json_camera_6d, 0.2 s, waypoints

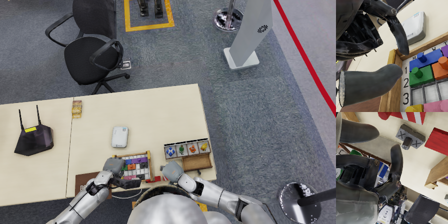R 3 318 1251, 11 26 96, -91 -36 20, 20, tips -43 150 33, -11 169 84, -19 120 31, -40 123 35, -59 115 34. L -226 292 1228, -2 41 91, -19 89 -40, 20, tips 44 -120 84, 40 -148 118, 16 -111 61, -1 -116 67, -23 -112 66. Camera 1305, -2 -46 -89
{"right": {"position": [0.003, 0.318, 1.251], "rotation": [-0.401, 0.896, -0.192, -0.909, -0.364, 0.203], "gripper": 0.020, "thumb": [-0.043, 0.150, 0.033], "index": [-0.011, 0.169, 0.084], "middle": [-0.019, 0.120, 0.031], "ring": [-0.040, 0.123, 0.035], "little": [-0.059, 0.115, 0.034]}, "left": {"position": [-0.226, 0.292, 1.228], "rotation": [0.981, 0.186, -0.061, -0.195, 0.893, -0.405], "gripper": 0.020, "thumb": [0.044, -0.120, 0.084], "index": [0.040, -0.148, 0.118], "middle": [0.016, -0.111, 0.061], "ring": [-0.001, -0.116, 0.067], "little": [-0.023, -0.112, 0.066]}}

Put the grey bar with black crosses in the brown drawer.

{"right": {"position": [-0.014, 0.294, 1.263], "rotation": [-0.273, 0.950, -0.151, -0.960, -0.260, 0.101], "gripper": 0.023, "thumb": [-0.043, 0.150, 0.033], "index": [-0.011, 0.169, 0.084], "middle": [-0.019, 0.120, 0.031], "ring": [-0.040, 0.123, 0.035], "little": [-0.059, 0.115, 0.034]}, "left": {"position": [-0.226, 0.292, 1.228], "rotation": [0.981, 0.185, -0.062, -0.194, 0.893, -0.405], "gripper": 0.024, "thumb": [0.045, -0.120, 0.083], "index": [0.040, -0.147, 0.118], "middle": [0.016, -0.111, 0.061], "ring": [-0.001, -0.116, 0.067], "little": [-0.023, -0.112, 0.066]}}
